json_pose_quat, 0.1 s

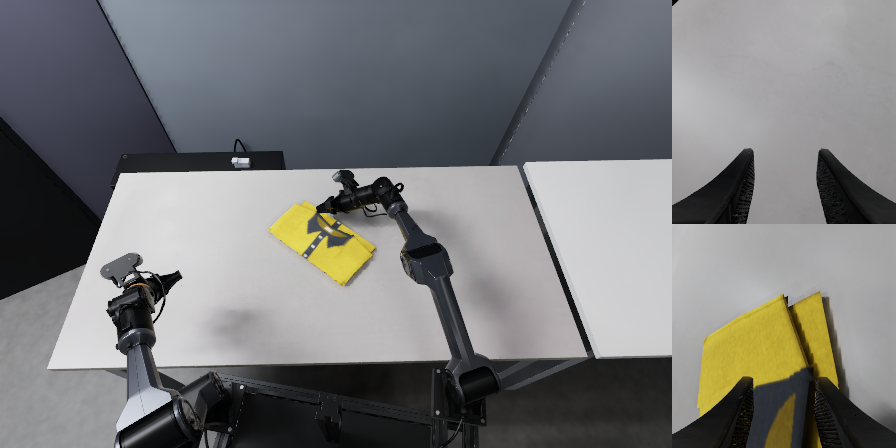R 540 21 52, 15 82 -55, 51 -54 -67, 36. L 236 442 171, 52 33 -79, 54 -84 0, 36. Camera -136 -2 1013, 54 -1 -84, -3 -100 -1
{"right": {"position": [0.540, 0.021, 0.052], "rotation": [0.434, -0.857, -0.204, -0.190], "gripper": 0.036}, "left": {"position": [0.236, 0.442, 0.171], "rotation": [0.093, -0.907, -0.265, -0.314], "gripper": 0.036}}

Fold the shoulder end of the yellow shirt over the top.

{"right": {"position": [0.538, 0.021, 0.050], "rotation": [0.436, -0.856, -0.205, -0.187]}, "left": {"gripper": 0.037}}
